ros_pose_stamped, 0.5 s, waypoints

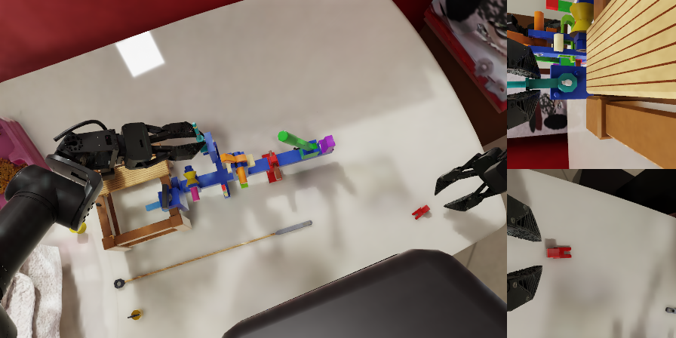R 159 -448 55, -14 48 -87, 96 27 -1, 31. L 451 51 167, -5 -90 -42, 100 -5 0, 15. Camera 168 29 942, 23 -8 -97, -33 -94 0
right_pose: {position: {x: 0.1586, y: -0.4482, z: 0.0554}, orientation: {x: -0.586, y: -0.768, z: -0.154, w: 0.208}}
right_gripper: {position: 0.0310}
left_pose: {position: {x: 0.4514, y: 0.0507, z: 0.1673}, orientation: {x: 0.612, y: 0.581, z: -0.390, w: 0.368}}
left_gripper: {position: 0.0154}

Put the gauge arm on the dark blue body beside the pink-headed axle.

right_pose: {position: {x: 0.1587, y: -0.4483, z: 0.0555}, orientation: {x: -0.586, y: -0.768, z: -0.154, w: 0.208}}
right_gripper: {position: 0.0314}
left_pose: {position: {x: 0.4622, y: 0.0504, z: 0.1648}, orientation: {x: 0.566, y: 0.622, z: -0.454, w: 0.295}}
left_gripper: {position: 0.0000}
